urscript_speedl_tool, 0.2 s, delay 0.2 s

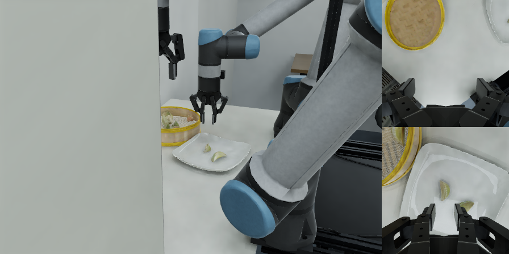R 64 420 1041, 1 100 0, 98 -1 -21, 28. L -83 191 715, 0 100 -2, 86 1 51, 85. Camera 557, 0 40 92, 100 -1 0

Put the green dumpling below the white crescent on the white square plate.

speedl(in_tool([0.000, 0.000, 0.000, 0.00, 0.00, 0.00]), a=5) # right
rq_move(171) # right
speedl(in_tool([0.000, 0.000, 0.000, 0.00, 0.00, 0.00]), a=5) # left
rq_move(0) # left
